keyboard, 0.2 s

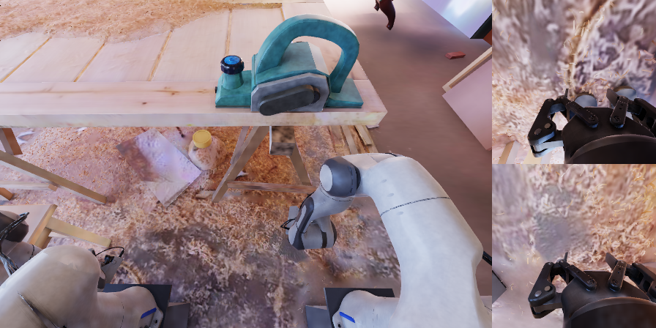R 292 1097 283, 0 100 -1, 28 1 96, 87. L -682 1113 88, -8 100 6, -28 3 -96, 88. Camera 1151, -1 84 55, 100 1 0

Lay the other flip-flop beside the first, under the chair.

L> d16 r14 s8 i1 e8 l1
